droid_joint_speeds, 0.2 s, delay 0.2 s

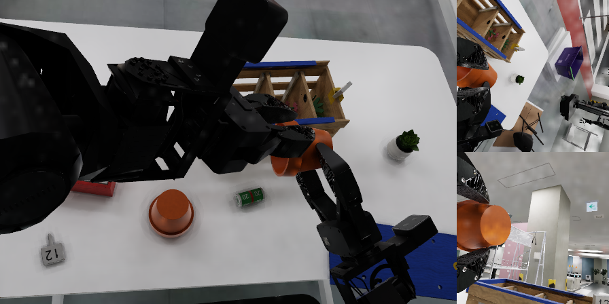R joints 1 -37 63 -120 -99 -44 22, 396 -26 240, 87 39 30, 32 3 -95, 67. L joints -106 74 -99 -136 105 31 -2, 382 25 334, 29 -81 -51, -88 -44 20, 25. Camera 151 209 735, 43 -20 -88, -10 -98 17

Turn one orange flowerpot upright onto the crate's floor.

[0.09, 0.26, -0.19, -0.05, -0.72, 0.38, 0.71, 0.44, 0.02, 0.03, 0.01, 0.03, -0.27, -0.10, -0.49, 0.71]
